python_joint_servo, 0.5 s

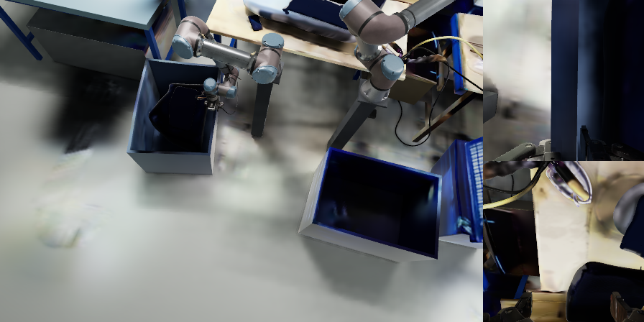R joints 44 -127 111 -94 -70 -41, 373 -369 1140, 47 0 -88, 2 100 1, 87. L joints 180 -8 130 -210 -95 81, -107 613 358, 10 -3 -99, -17 99 -4, 25. Camera -1162 218 2044, 39 7 -92, 24 -97 3
right.servo_j([0.772, -2.209, 1.941, -1.649, -1.230, -0.713])
right.gripper.move(0.087)
left.servo_j([3.134, -0.142, 2.268, -3.669, -1.665, 1.408])
left.gripper.move(0.025)

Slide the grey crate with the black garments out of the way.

right.gripper.move(0.088)
left.servo_j([3.144, -0.162, 2.265, -3.654, -1.666, 1.417])
left.gripper.move(0.000)
